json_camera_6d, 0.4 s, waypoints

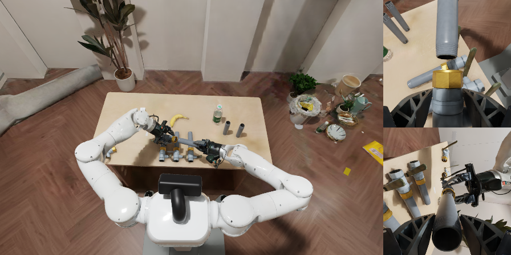R 26 93 1197, -87 -17 47, -28 -62 -74, 33. L -122 67 1272, 64 48 60, -34 88 -34, 40. Camera 1273, 2 -54 -84
{"right": {"position": [0.026, 0.093, 1.197], "rotation": [-0.411, 0.768, -0.491, -0.275, -0.618, -0.736], "gripper": 0.033}, "left": {"position": [-0.122, 0.067, 1.272], "rotation": [0.693, -0.009, -0.721, -0.340, 0.878, -0.338], "gripper": 0.040}}

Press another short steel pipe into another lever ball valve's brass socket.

{"right": {"position": [0.023, 0.091, 1.197], "rotation": [-0.405, 0.771, -0.491, -0.266, -0.613, -0.744], "gripper": 0.017}, "left": {"position": [-0.120, 0.066, 1.271], "rotation": [0.690, -0.007, -0.724, -0.341, 0.879, -0.334], "gripper": 0.022}}
